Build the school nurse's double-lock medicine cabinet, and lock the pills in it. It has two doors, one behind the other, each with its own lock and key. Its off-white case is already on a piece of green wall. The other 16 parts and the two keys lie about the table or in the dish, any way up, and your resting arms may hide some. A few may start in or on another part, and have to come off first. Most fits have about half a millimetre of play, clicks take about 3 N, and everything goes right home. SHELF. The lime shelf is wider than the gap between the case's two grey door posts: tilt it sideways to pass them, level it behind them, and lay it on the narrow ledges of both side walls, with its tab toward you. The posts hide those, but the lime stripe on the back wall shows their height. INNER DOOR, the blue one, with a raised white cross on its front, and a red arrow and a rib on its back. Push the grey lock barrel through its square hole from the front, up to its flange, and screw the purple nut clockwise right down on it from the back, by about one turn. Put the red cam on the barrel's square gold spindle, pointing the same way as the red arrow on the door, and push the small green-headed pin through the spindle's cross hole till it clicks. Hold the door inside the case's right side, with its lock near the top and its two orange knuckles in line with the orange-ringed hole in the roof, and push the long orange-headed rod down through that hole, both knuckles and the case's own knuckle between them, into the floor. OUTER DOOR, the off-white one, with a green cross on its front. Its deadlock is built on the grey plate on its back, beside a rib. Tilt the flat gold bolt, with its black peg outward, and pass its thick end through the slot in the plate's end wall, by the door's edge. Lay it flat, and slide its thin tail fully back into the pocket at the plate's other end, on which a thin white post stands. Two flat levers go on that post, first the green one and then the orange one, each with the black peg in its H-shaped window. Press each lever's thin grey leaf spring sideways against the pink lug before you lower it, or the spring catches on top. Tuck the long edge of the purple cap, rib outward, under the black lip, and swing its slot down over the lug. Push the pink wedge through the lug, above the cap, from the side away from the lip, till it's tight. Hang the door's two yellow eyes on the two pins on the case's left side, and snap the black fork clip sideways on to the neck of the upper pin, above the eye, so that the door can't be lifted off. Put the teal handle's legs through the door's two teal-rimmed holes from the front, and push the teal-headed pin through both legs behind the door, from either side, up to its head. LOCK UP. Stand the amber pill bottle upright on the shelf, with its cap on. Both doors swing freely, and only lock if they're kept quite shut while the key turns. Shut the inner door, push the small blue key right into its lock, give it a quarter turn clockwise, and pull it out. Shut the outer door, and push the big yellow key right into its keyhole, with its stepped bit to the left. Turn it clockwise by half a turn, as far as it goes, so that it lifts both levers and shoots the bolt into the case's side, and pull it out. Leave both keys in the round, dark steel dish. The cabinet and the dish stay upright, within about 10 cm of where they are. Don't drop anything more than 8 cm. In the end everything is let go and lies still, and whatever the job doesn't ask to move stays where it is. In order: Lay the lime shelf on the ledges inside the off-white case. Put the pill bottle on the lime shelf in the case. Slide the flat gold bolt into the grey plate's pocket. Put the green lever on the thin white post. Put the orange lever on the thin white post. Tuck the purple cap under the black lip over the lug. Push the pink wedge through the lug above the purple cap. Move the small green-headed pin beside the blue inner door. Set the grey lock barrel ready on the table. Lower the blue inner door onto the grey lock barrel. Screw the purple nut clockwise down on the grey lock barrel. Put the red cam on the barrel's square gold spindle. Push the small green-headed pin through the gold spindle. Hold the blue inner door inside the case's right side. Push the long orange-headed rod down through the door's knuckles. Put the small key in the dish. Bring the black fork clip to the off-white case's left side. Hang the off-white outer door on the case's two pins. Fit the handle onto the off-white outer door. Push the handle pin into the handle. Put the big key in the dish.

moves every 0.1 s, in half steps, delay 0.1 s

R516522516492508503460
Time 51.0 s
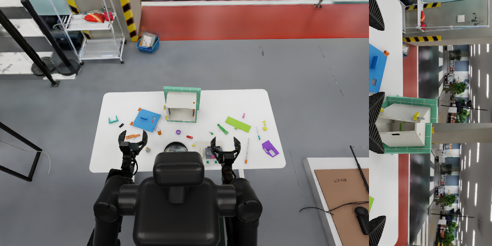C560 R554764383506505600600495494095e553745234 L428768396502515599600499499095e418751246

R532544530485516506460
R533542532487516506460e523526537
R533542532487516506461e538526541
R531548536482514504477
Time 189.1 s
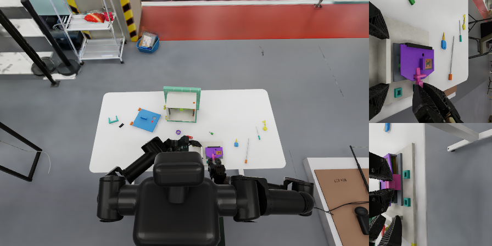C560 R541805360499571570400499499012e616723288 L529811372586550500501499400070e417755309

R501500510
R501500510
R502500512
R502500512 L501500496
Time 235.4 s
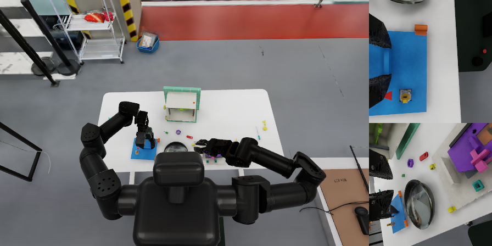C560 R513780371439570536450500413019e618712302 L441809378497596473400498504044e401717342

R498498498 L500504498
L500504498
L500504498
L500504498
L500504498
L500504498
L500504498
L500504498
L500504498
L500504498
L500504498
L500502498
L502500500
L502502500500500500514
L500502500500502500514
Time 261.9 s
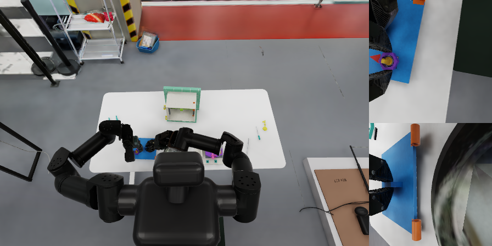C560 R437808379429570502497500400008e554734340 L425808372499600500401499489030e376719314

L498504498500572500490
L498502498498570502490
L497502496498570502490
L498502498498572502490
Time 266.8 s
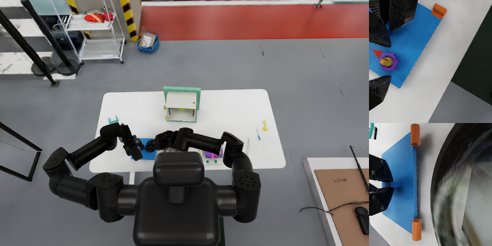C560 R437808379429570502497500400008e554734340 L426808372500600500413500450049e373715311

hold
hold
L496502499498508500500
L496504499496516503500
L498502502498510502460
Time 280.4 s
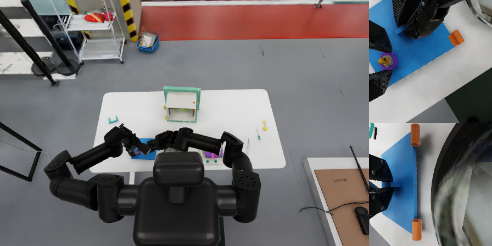C560 R437808379429570502497500400008e554734340 L425809372499600499441499419029e373717309

L498500500500550498490
L500500500500538498490
L500500500500536500490
L502502500500536500490
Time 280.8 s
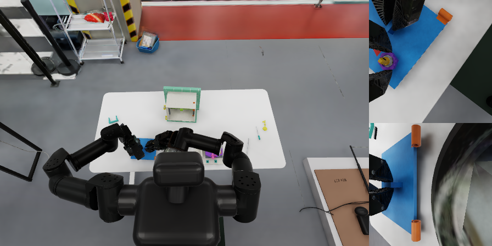C560 R437808379429570502497500400008e554734340 L425809372499600499417499444030e373715310

L502502498500536500490
L503502495498538500490
L505502493498538500490
R503500504 L503502495498536500490
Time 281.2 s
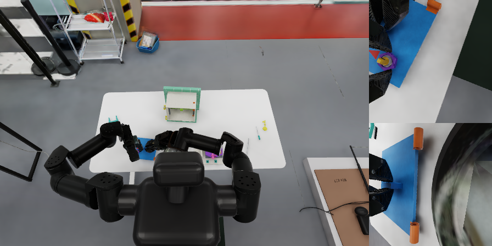C560 R437808379429570502497500400009e554734340 L425809372498600500406498467033e374715313

R503500504 L503502495498536498490
L504502497500536498490
L504502499500536500490
L504502499500536500490e515512518
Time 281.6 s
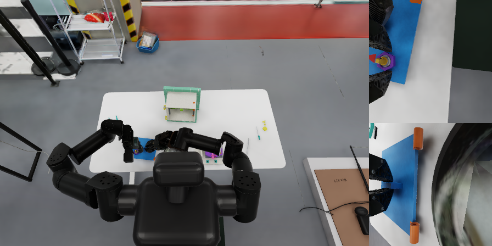C560 R437808379429570502497500400009e554734340 L425809372498600500400498494033e376715316

L504502501500520498490e509510509
L505500503500504498469
L505500503500500500470
L505500503500500500470
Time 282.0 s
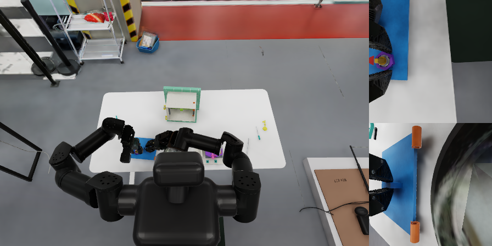C560 R437808379429570502497500400009e554734340 L425809371498600500400498506031e377716318

L505500503
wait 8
L502500502
R500500500 L502500500
R500500500500498500514 L502500500500500500514
R500500500500498500512 L502500500500500500514
R498500502500500500510 L500500500500500500512
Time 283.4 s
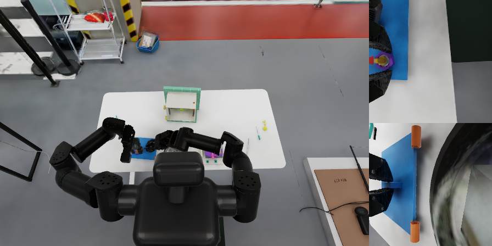C560 R438808379429571501497499400013e554734340 L425809371498600499400498506035e377716318

R497494506 L500500500500500500505
R497494505
R498496502
R498496502
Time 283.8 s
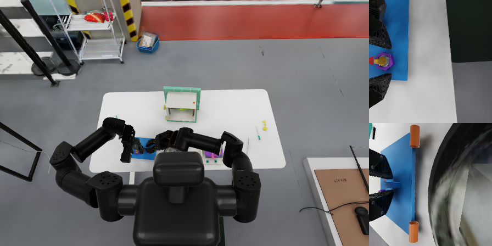C560 R438808379429571502497499400020e555734340 L425809371498600500400498506043e377716318

R498496502
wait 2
R518480498
R536462497
R551454501 L500472500
R552454499 L500444500
R560466494 L503444506500498500491
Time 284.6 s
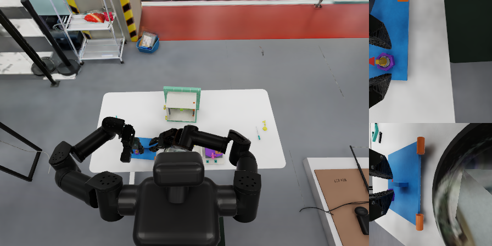C560 R445801379429571501497499400020e563732341 L426806371498600499400498506043e377715318

R567478489 L507458507500498500491
R571486486 L509466507500496500492
R543490490 L505478503
R543490488 L520492511500488498500
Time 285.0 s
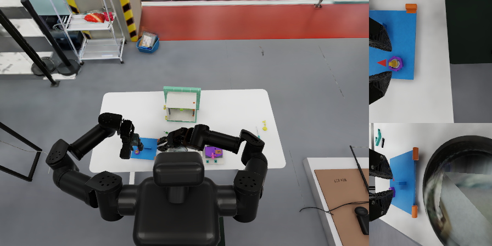C560 R458796377429571502497500400020e576729338 L427797372498600498400498504035e376712319

R558486484 L539500519497478496500
R573486488 L551502519495476497500
R543490490 L530504510496486499500
R543490490 L530504510496486499500
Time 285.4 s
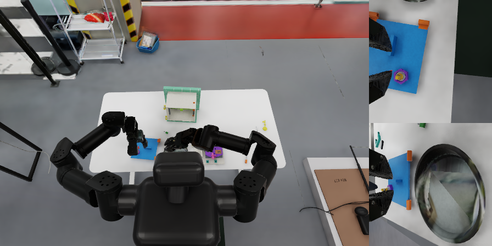C560 R469794375429571502497500400020e587726335 L434797375500600497400500491034e379715322

R558486484 L537504517496478499500
R573486486 L551504519495476497500
R543490488 L530502512498486498500
R543490490 L530502512497486496500
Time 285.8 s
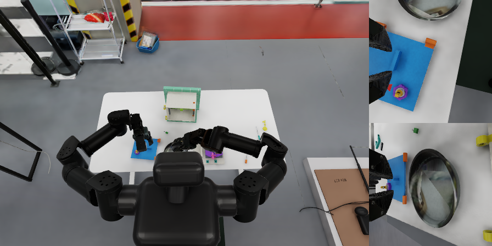C560 R480791373429571502497500400020e596722330 L442797379502600494403501477034e383718325

R557486486 L539502517495478497500
R573486488 L551502519495476497500
R545490490 L532502512498486498500
R545492490 L530502512498486498500
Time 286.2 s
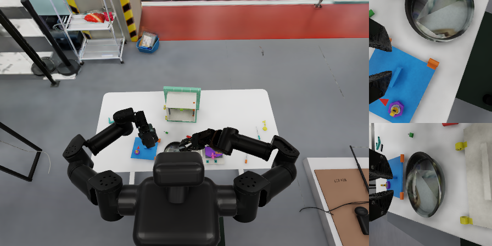C560 R491788371429571502497499400020e605717324 L450798382505600493407502463034e387720328

R557486486 L539504517495478497500
R573486488 L551502519495476495500
R545490492 L528502512496484499500
R545492490 L530502512496484499500
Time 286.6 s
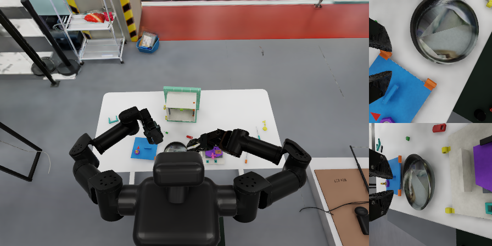C560 R503786368429570502497499400020e612712316 L457798385508599491413503451034e392723331

R559488486 L539504519496478499500
R573488488 L551502519495476497500e531506522
R545492492 L530502512498486498500e516496516
R516498496 L537502517498482498500
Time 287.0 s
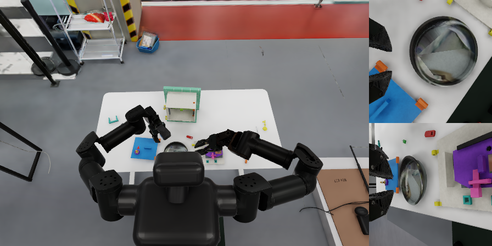C560 R514783366429570502497499400020e617707310 L465798389511599490421502438034e397725334

L554504525495470497500
L551502519497478494500
L547502520495478497500
L556504526494470497500
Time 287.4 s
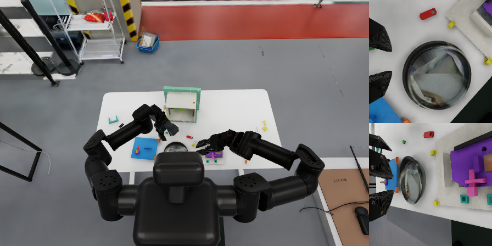C560 R515783366429570502497499400020e618706309 L474799393515598489433502426034e404727338

L549502519495478497500
L542502522497478496500
L544502526497474496500e541498519
L549500519497478496500e541496519
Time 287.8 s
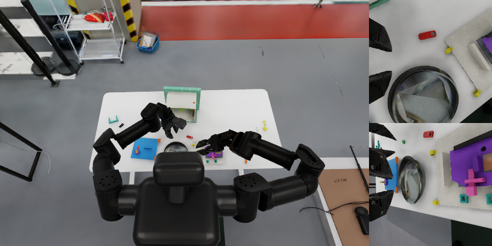C560 R515783366429570502497499400020e618706308 L484799397519598489448501415034e413729341

L524500513498488500500
L521502509498490498500
L520502511498486498500
L524502511498488498500
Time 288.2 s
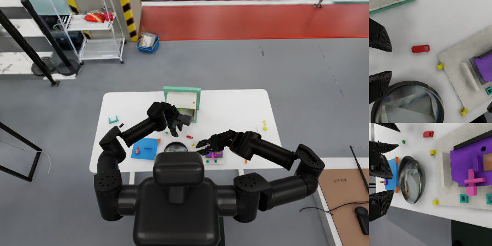C560 R515783366429570502497499400020e618706308 L491799400521597490457500410034e419729343

L519502509498490498500
L516500510500492498500
L513500508500492498500
L513500508498492500500
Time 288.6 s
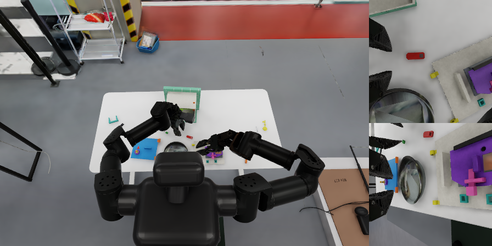C560 R515783366429570502497499400020e618706308 L494800402523597490463499407034e423729344

L513500508498492500500
L511500507
L505500503
Le497492505
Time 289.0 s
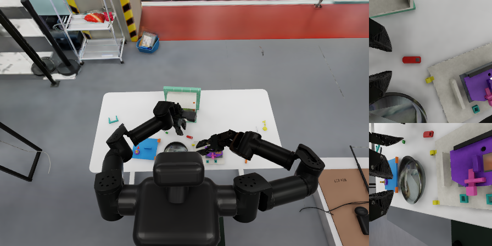C560 R515783366429570502497499400020e618706308 L497800403523597490467498406034e426729345

hold
L496500503
hold
hold
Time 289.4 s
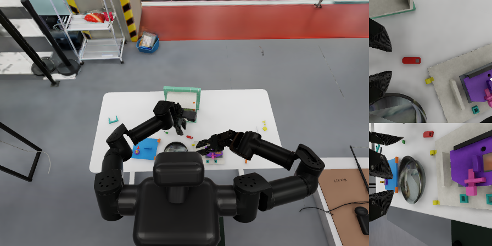C560 R515783366429570502497499400020e618706308 L497800403523597490467498406034e426728345

L510520497
L519536493
L523542489500500498500
L517534492
L511524492
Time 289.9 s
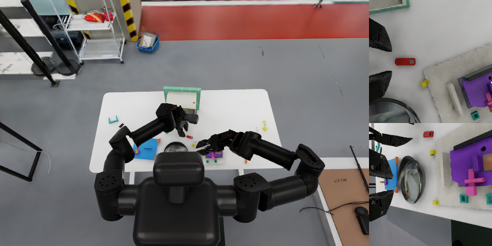C560 R515783366429570502497499400020e618706308 L500806402524597491468499405034e429730344

L511518494
L510516497
L507516495
L507514495
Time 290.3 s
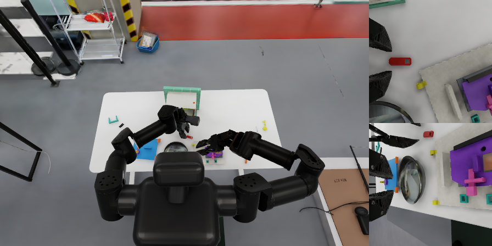C560 R515783366429570502497499400020e618706308 L502809401525596491468499405034e431731344

L509514495e509492505
L510514497e509492507
L504510499
L502506500
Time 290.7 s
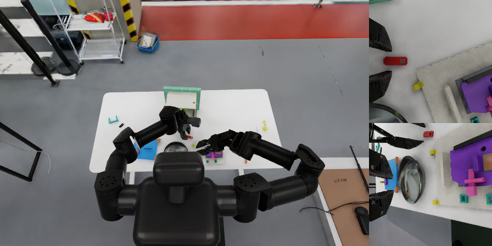C560 R515783366429570502497499400020e618706308 L504812401525597491468499405034e432731344

hold
hold
hold
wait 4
L500498500500500500466
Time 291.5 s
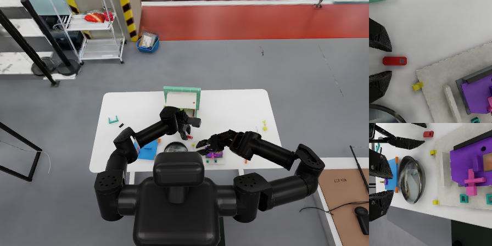C560 R515783366429570502497499400020e618706308 L504812401525597491468499405034e432731344

L500498500500500500466
L500500500500500500476
L500500500500500500486
L500500500500500500486
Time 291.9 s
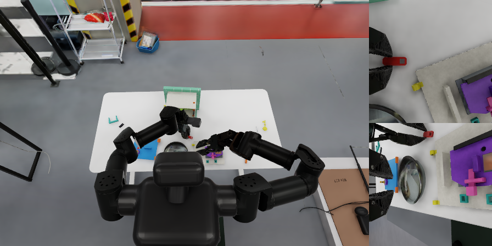C560 R515783366429570502497499400020e618706308 L504812401525596491468499405015e432731344

L500500500500500500486
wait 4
L500472500
L500442500
L488438500500506500490
L473450496500514500490
L448474489500524500490
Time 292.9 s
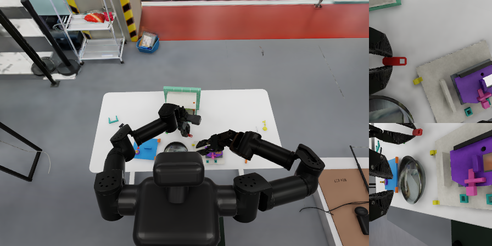C560 R515783366429570502497499400020e618706308 L502803400524597489465498406015e428728345

L435490483502530500490
L445500485500522500490
L449498485500524500490
L441498482500530500490
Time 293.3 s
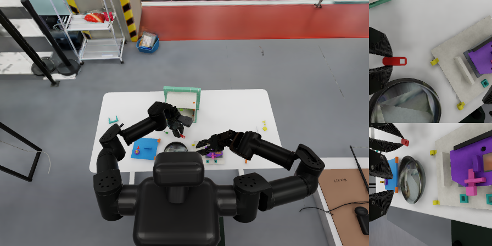C560 R515783366429570502497499400020e618706308 L492801397522596486448499415015e417726344

L444500490500520502490
L448498487500522502490
L441496480500530500490
L444498490498522500490
